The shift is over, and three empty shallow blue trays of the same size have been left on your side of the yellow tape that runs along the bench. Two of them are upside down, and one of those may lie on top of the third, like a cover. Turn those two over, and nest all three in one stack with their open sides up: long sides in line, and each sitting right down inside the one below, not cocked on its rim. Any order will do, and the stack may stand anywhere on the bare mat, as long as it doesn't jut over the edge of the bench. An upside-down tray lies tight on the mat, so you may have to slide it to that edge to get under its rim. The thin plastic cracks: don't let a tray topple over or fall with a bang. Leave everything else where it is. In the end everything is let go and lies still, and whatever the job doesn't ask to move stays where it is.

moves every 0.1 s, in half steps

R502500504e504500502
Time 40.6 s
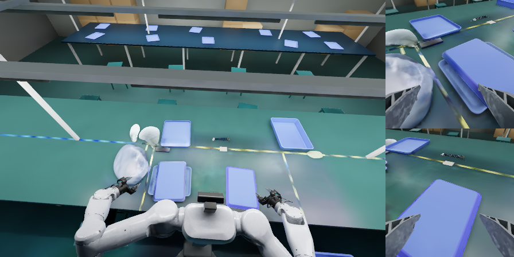C550 R622775337475559577595500532082e612707221 L401776355546559566583499444083e403687262

R505500514500502502500e513498511
R510502529500506506500e528496522
R515504543499506508500e541494537
R516508555497508510500e552492550
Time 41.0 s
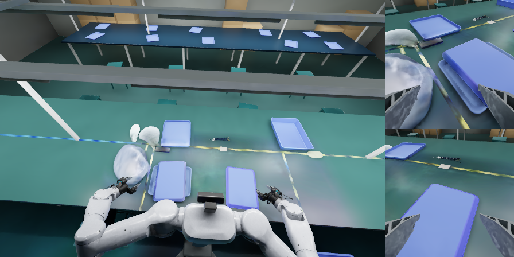C550 R625774344476557578596505526082e618706226 L401776355546559566583499444083e403687262

R517512567495510510500e559490564
R516520575493510511500e562490578
R512524585491510513500e563490592
R507530594487512513500e560492604
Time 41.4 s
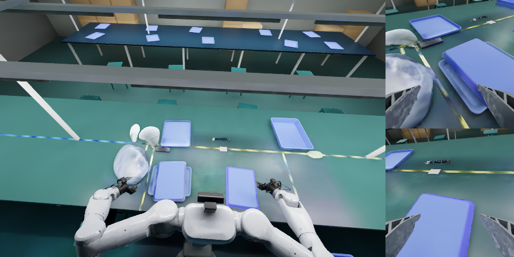C550 R629778360479559578598515515082e630704242 L401776355546559566583499444083e403687262

R501536598485512511500e555492614
R491542601483512509500e545492623
R481550600481512507500e534494630
R467552597479512508500e522496635
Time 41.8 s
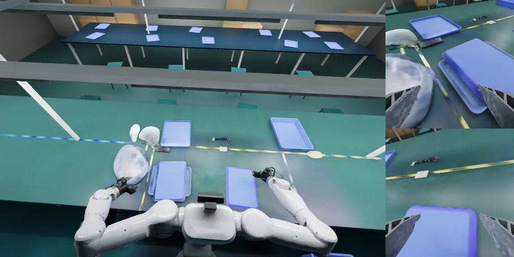C550 R629786380484566573597524500082e638703266 L401776355546559566583499444083e403687262

R457556591476512506500e508498636
R444560582476510504500e496502635
R435556575476508504500e486502629
R431546569476506502500e475502622
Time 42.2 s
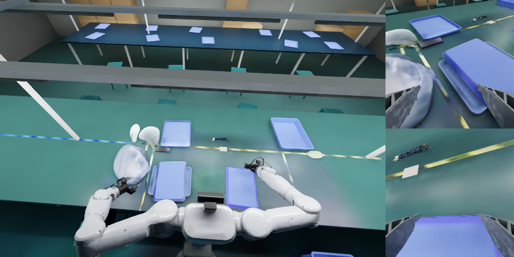C550 R620798396488578561595527485082e637703292 L401776355546559566583499444083e403687262

R424544560478506500500e466506611
R423544546480504499500e461506599
R424538534480502499500e460506585
R434532525482502499500e461506571
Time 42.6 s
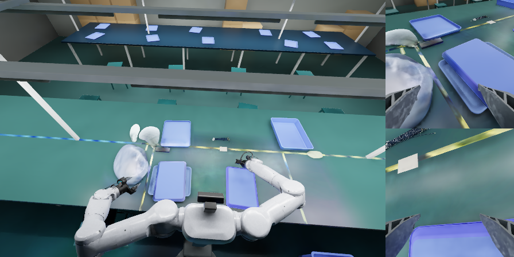C550 R608805404490586551594525477082e631704309 L401776355546559566583499444083e403687262

R441526518486502499500e466506557
R457520511490500499500e473504540
R472512506e484504523
R490506503e493502509
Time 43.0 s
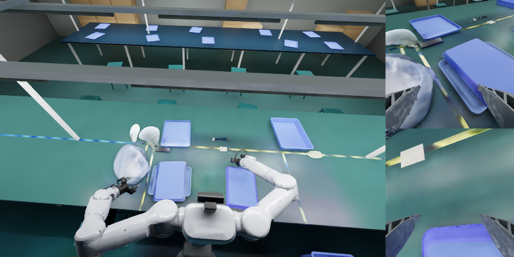C550 R599809407491589545594523474082e625705318 L401776355546559566583499444083e403687262

R498504500
hold
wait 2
L500502498500498498500e502500498
L501506490500490494500e503500490
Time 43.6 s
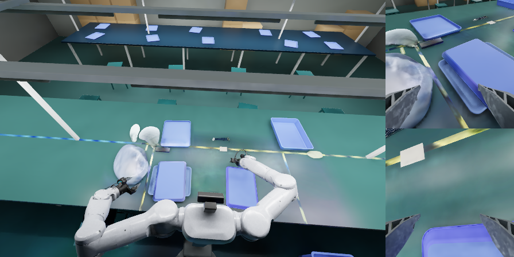C550 R598809407491589545594523474082e625705318 L401777355546558567583498445083e403687262

L504512478497480486500e508502477
L509518465496472478500e511504465
L513526457496464472500e515508457
L518534449493456466500e520512450
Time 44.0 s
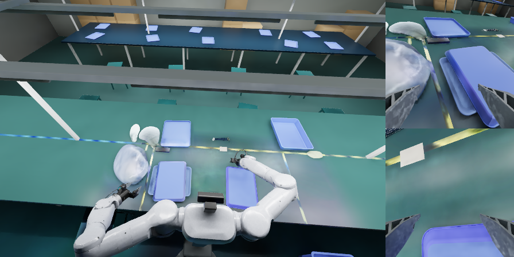C550 R598809407491589545594523474082e625705318 L403781348539553575592482466083e406688255

L528542444491450461500e524516444
L540548439491446455500e528524440
L554552440488444449500e534530439
L570556441488444443500e536536439
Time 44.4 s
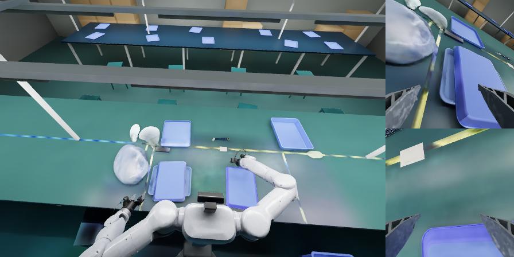C550 R598809407491589545594523474082e625705318 L411791336524549584586449506083e412693243

L588556447488444441500e538540443
L603556456485446437500e542544447
L618546467487452435500e543548453
L625536477489456437500e541546459
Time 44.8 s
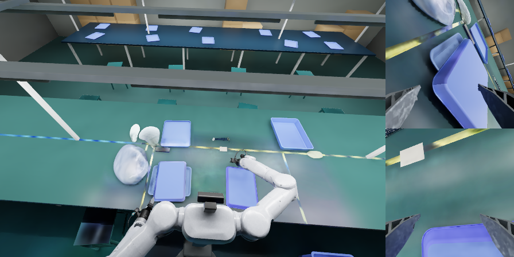C550 R598809407491589544594523474082e625705318 L432802327513550586546421539083e420702233

L625524487490462441500e540544465
L618512495490470447500e536540471
L600504503493478454500e531534480
L579498506495484466500e523526486
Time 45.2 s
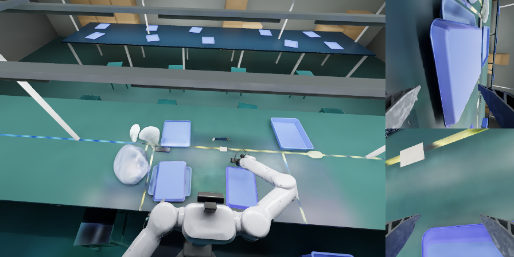C550 R598809407491589544594523474082e625705318 L454805325514552585507414551083e426709228

L546496505499490480500e514516493
L518498503499496492500e506508498
L504500502
hold
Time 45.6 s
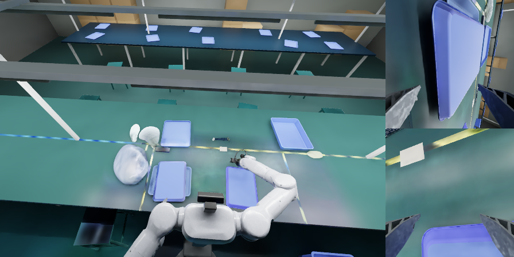C550 R598809407491589544594523474082e625705318 L458805326515551585501414552083e427710227

hold
hold
R500508500 L502508504500500498472
R500514500 L501514508500500498472
R500516500 L499516508500500500484
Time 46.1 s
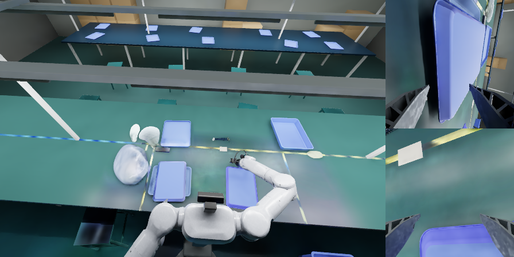C550 R599811407491589544594523474082e625706318 L459806327515551585500414552056e427713227

R500514500 L501516508
R500514500 L501514508
R498512500 L500512506
R498510500 L500512506
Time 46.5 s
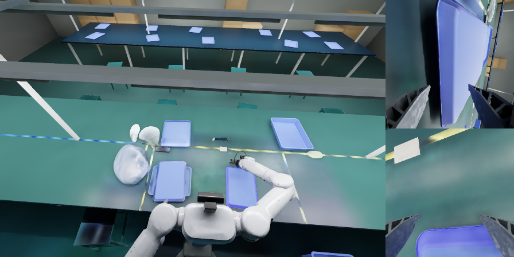C550 R599813406491589544594523474082e624707319 L459809328515551585500414551054e428716228

R498510500 L500512504
R500510502 L500510504
R500508502 L500508504
R500506500 L500508504
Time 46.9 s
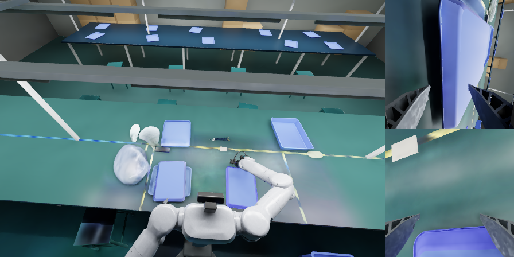C550 R599815407491589544594523474082e623708320 L459811329515551585500414551054e428718229

R500506500 L500508502
R500506500 L500508502
R500506502 L500508504
R498508502 L500508504
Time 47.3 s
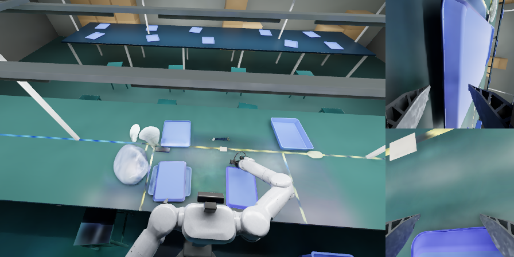C550 R599816407491589544594523474082e623708320 L459812330515551585500414551054e428719229

R498508502 L500508504
R498508500 L500510502
R500506500 L500508502
R500506500 L502508504
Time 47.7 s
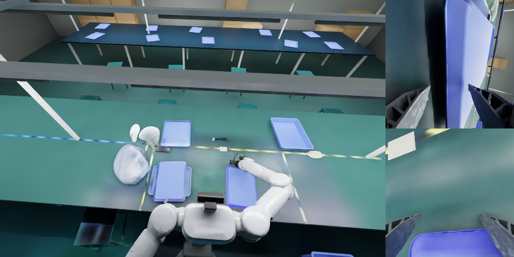C550 R599818407491589545594523474082e622709321 L459814331515551585500414551054e428721229

R500506498 L502506502
R500506496
R500506496
R500506496
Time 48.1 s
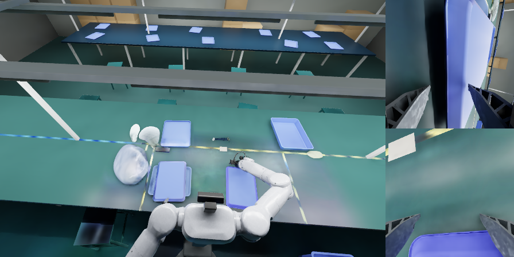C550 R599818408491589545594523474082e622709321 L459814331515551585500414551054e428722230

R500506494
R498506494
R498506494
R498506494
R498506494
R499500486 L498496502
R498496478 L498490504
R498494470 L499490508
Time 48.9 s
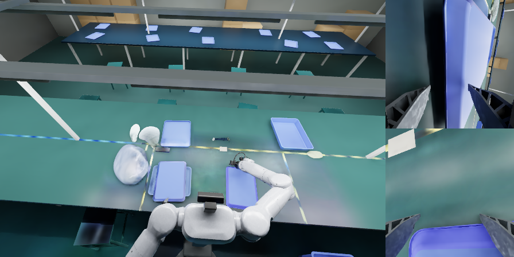C550 R598818405491589544594523474082e623709320 L459814331515551585500414552054e428721230

R498494470 L501494512
R498496470 L501494512
R500498472 L501494512
R500500470 L499494514
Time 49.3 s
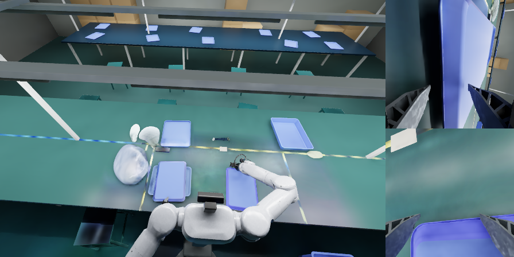C550 R598816400491589545594523474082e626707316 L459813333515552584500415552054e428722230

R499500466 L499496516
R499502464 L501494516
R500502468 L501494514
R497502466 L501494514
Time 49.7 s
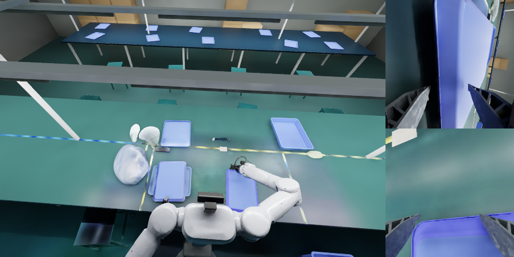C550 R597815395491589546594523474082e629706312 L459813335515552584500415552054e427723231

R497502462 L501496516
R497504460 L501494516
R499504464 L501494514
R499504464 L501494514
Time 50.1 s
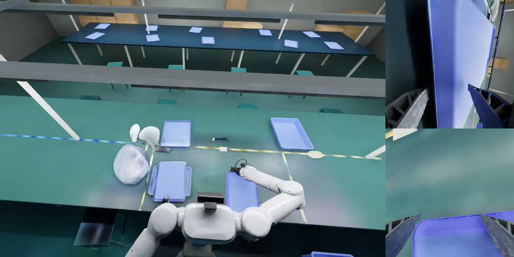C550 R597815390491588546594523474082e631706309 L459813337515552584500415552054e427724231

R499504462 L501494516
R499504460 L499494516
R497504462 L499494516
R497504462 L501490512506502500500
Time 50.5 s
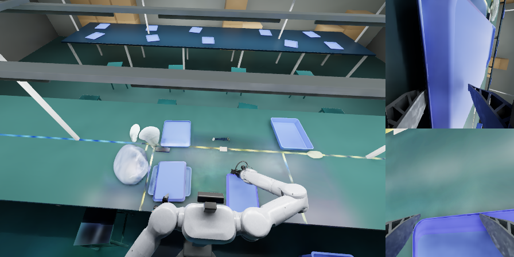C550 R597815384491588546594523474082e633705304 L459813339515551585500414552054e427725232

R497504462 L501486508510502501500
R499502460 L500486506510500501500
R499502464 L502488506510500499500
R497504464 L501486508510500499500
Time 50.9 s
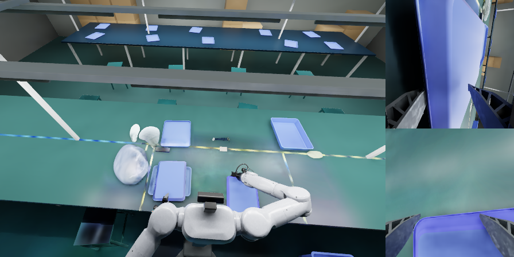C550 R596814379491588546594523474082e635705300 L459811340515546588501411546054e428726232

R497504462 L500484506510500499500
R497504460 L502482506512500499500
R497502464 L502486504510500499500
R500492472498502502500 L500488506510500499500
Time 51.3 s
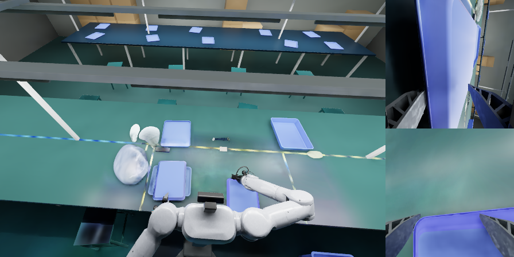C550 R596814373491589545594523474082e636704296 L459809340515540591501408540054e429726231

R501480480498504504500 L500486506510500499500
R499472488500504504500 L502486506510500499500
R500468496504504504500 L502484506510500499500
R500472498 L500488504508500499500
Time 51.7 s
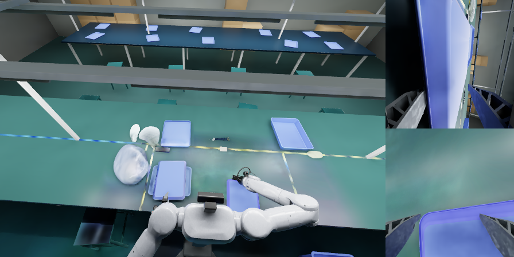C550 R596810370490589545593525472082e637703291 L459807341515534593500406535054e429727231

R499476492505508508500 L500492504506500500484
R497476486509514513500 L502494504502500500484
R501476480509516515500 L502494504502500500492
R501484482507512512500 L502494504
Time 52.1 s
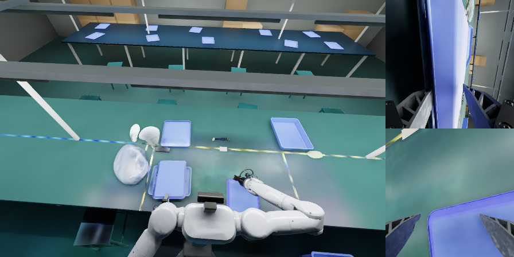C550 R596805367487585551588534465082e639703281 L459806341515533593500406533039e430728231

R501486482507512510494 L500494502502500500488
R499484480507512512494 L500496502502500500488
R500484478507514514500 L500496502500500500493
R501486480505512512500
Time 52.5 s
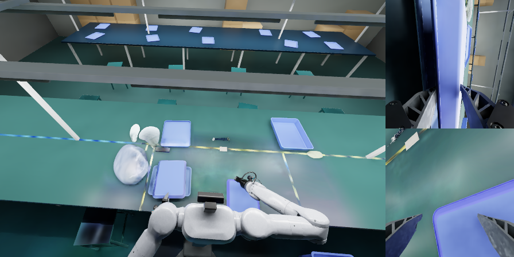C550 R596802364485582556581542460076e639703274 L459806341515532593500405532030e430728231

R499488482505510510500
R499486486507510510500
R499488484505510510500 L500500498500500500506
R501490486505508508500
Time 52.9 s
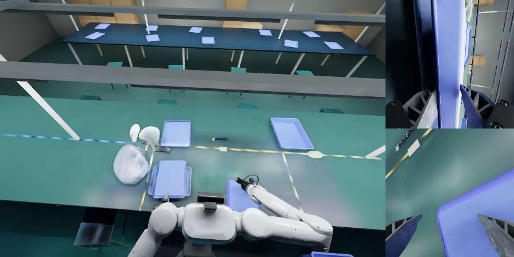C550 R596800361484578560575549456076e638703267 L459805341515532594500405532030e430727231

R499490488505508508500 L500500500
R499492490502508506500 L500498500
R499492492502506504500
R499492492502504504494
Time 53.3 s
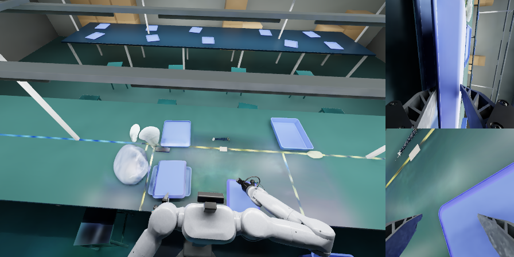C550 R596799359484577562571552454075e638703264 L459805341515532594500405532030e430727231

R499492492504504506493 L500498500
R497494492504504506500 L500496500
R499494492502504504500 L500496500
R500494494502504504500 L500496500
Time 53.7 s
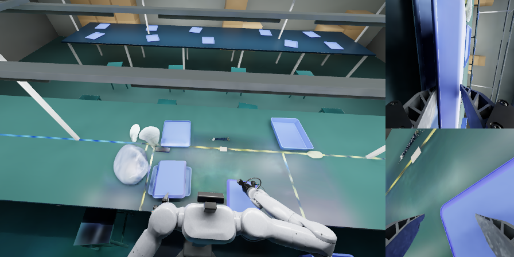C550 R596798357483575564568556453070e637703261 L459805341515532593500405533030e430727231

R498492494502504504500 L500496502
R498494494502504504500 L500496502
R498492494502504506500 L500494502
R499494492502506506500 L500494502
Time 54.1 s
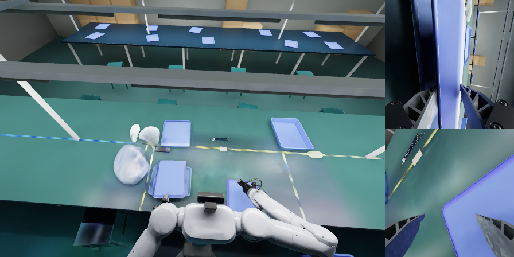C550 R596796356483573566565558452070e637703258 L459804341515532593500406533030e429726231

R499494492502506504500 L500494500
R497494492502504504500 L500494500
R498492494502504504500 L500496502
R500494496
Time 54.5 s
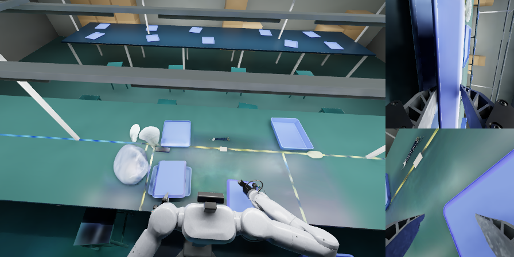C550 R596796355484572567563560450070e636703256 L459803341515532593500405533029e429726231

hold
hold
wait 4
R500498494502502504500 L500486502506500500490
R499496488504506506500 L500474504510500501490
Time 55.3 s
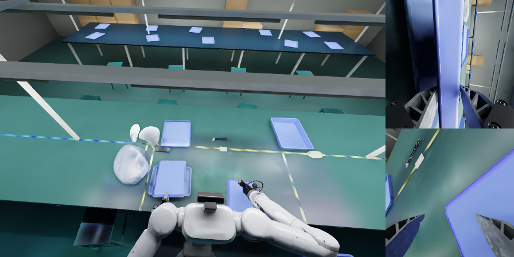C550 R596795354483571569561562450070e635703254 L459801342515530594500405530027e429726230

R501498482504508506500 L500472504512500501492
R501498482505508508500 L500472504512500499493
R503498482503508508500 L498472504512500499495
R501498482502508506500 L498472504512500499500
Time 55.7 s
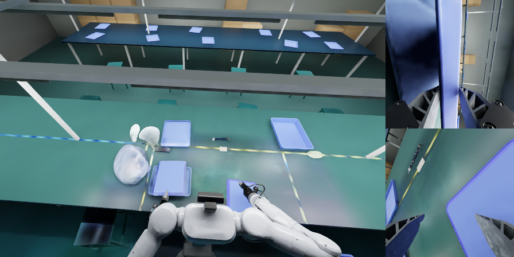C550 R596794351484568572555567449070e634702250 L459795343515521596501402521023e430725230

R501498488502506504500 L500480502508500499500
R499498488502504506495 L500480504506498500488
R501498486502506506495 L501474508508498499488
R501500482502506506500 L501470510510500499489
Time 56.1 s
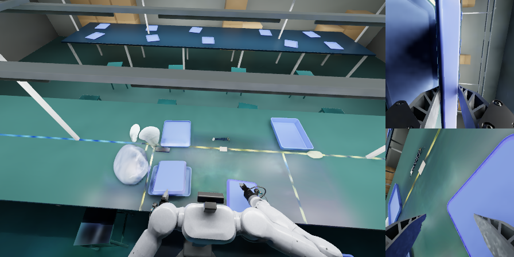C550 R596793349484566574550570449066e633702247 L459791345515516598500401516022e430725230

R501498484502506506500 L501470510508500499490
R501498484502508506500 L501470510508500499490
R501496486502508506500 L501470510508500499490
R501498484502506506500 L499470510508500499490
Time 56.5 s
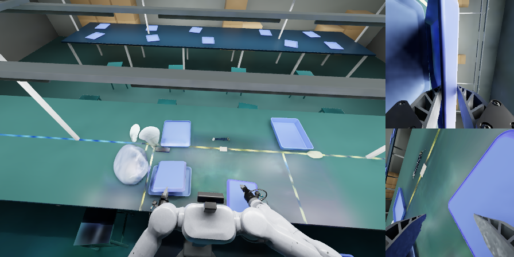C550 R596792346485563576545573448066e631701243 L459785347515511598500401511020e430725229

R501498488502504504500 L500478506506500500490
R501500488502506504500 L500478506506500500490
R499498488502506506500 L501474510
R499498486502506506500 L501472514506500502490
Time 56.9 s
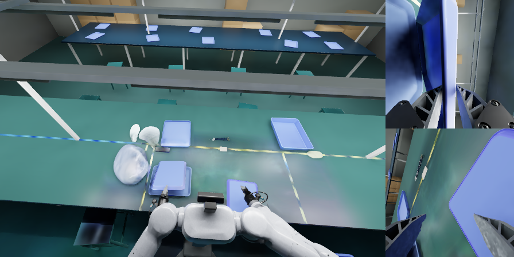C550 R596792344485561578541575448066e630700241 L459781349515508599500400508018e430724229

R501498486502506506500 L501472512506500502490
R501498486502506506500 L501472514508500499490
R501498486502506506500 L501472514508500499490
R501498486502506506500 L499472514506500500490
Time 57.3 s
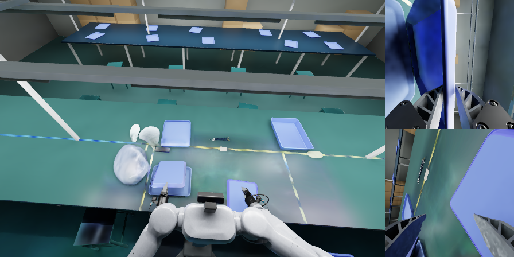C550 R596791341486558580535578449066e628700238 L459775352515503599500400503016e430725230

R501498486502506506500 L499472514506500500490
R501498486502506506494 L501476514506500500490
R501498486502508506494 L501476516506500502490
R501498484502508506500 L499476518
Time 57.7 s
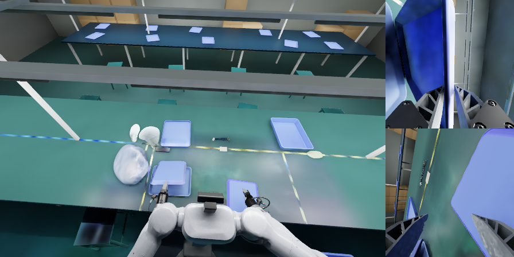C550 R596790339487556582530581449060e626699235 L459771354515500599500400500014e429725230

R499498484502506506500 L499476518506498502490
R501498486502506506500 L499474518506498502490
R501498486502506506500 L499476518506500500490
R501498484502506506500 L499476518506500500490
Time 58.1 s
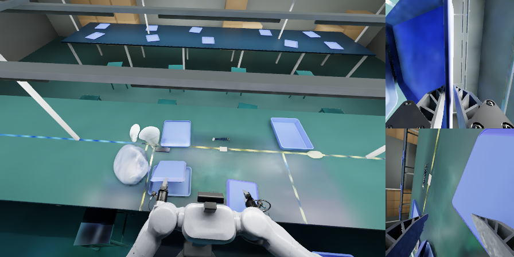C550 R596789336489554584524583450060e624699232 L459765358514496599501400496011e429727231

R499500486502506504500 L501480516
R499500486502506506500 L497476516504496504491
R499496486502506506500 L495472518506492506491
R501498484502508506500 L496470520506492504491
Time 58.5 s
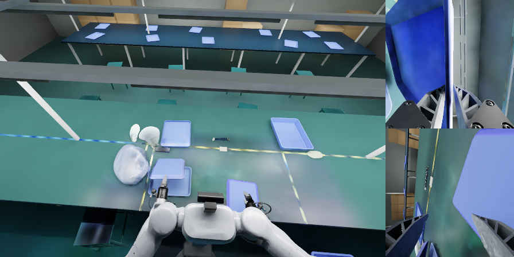C550 R596789333490551585518585451060e622698230 L458762362511494599504400494011e429728232

R501498482505508508500 L497472520506492504491
R501498482503508508500 L495472518506492506491
R503500482502508506500 L495472518504494504491
R501498482502508506500 L495472518504494504491
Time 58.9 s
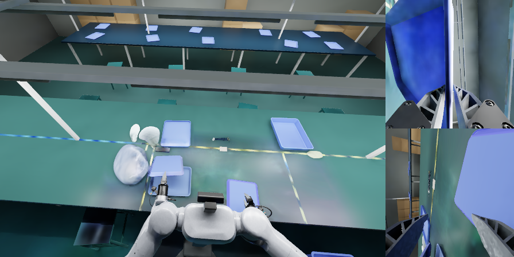C550 R596788330493548587511587453060e620697227 L457758366506493600508401492011e430731233

R501500488500506504500 L499478512504496504491
R501500488502504504495 L499478512504494504491
R501498484504504506495 L495476516504492506491
R502502478502506506500 L495470518506492506491
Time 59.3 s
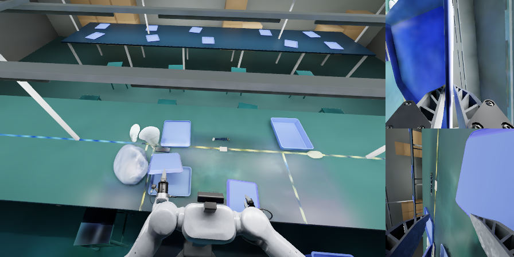C550 R596787327494546589506589455056e618697225 L456754369501491600512401491011e430733234

R502502476502508506500 L495472518506490506491
R502502476502508506500 L495472518504490506491
R502502478502508506500 L496472520504492506491
R503502480502506506500 L495472518506494506491
